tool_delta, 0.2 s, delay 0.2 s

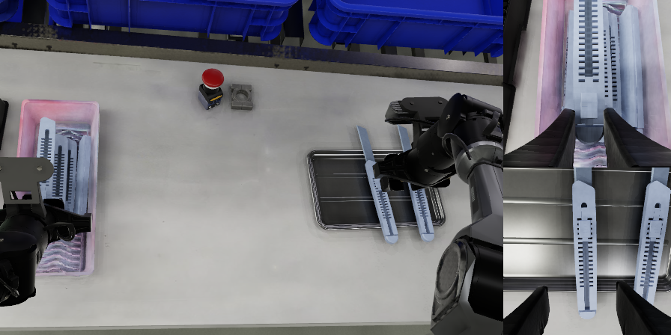R 376 769 387, -3 99 10, 99 1 15, 45. L -156 785 312, -5 78 62, 100 0 8, 21. Camera 875, 16 88 45, 98 -18 0

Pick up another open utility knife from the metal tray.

R507502514500500501501 L491499514501501500479
